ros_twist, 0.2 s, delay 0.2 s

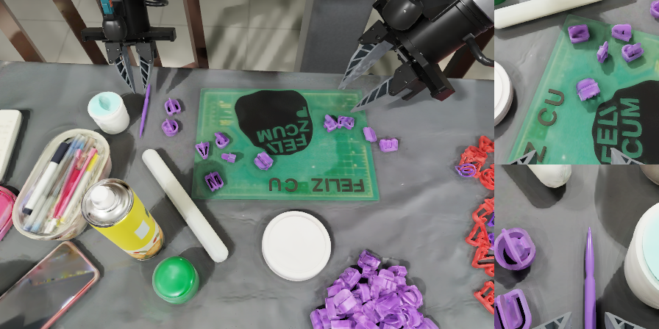R 232 -373 56, 50 0 -86, -2 -100 0, 15. L 339 -52 168, 17 -56 -81, -96 -30 0, 36. Camera 624 -191 536, -45 0 -89, 0 100 0

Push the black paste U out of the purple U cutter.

right_twist: {linear: {x: 0.001, y: -0.005, z: 0.059}, angular: {x: -0.01, y: 0.22, z: 0.00}}
right_gripper: {position: 0.017}
left_twist: {linear: {x: 0.000, y: 0.000, z: 0.000}, angular: {x: 0.00, y: 0.00, z: 0.00}}
left_gripper: {position: 0.037}
